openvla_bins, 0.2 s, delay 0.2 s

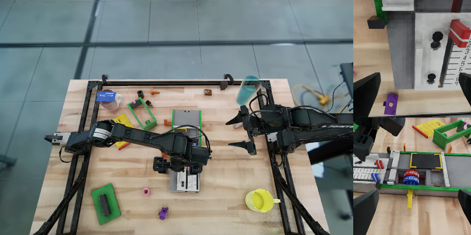R 209 64 786, -84 24 48, -1 -91 42, 81. L 7 230 822, -1 64 77, 100 4 -2, 80. Camera 937, -1 -42 -91

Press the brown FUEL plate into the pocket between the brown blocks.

128 128 128 128 128 128 254 127 124 125 128 134 131 255
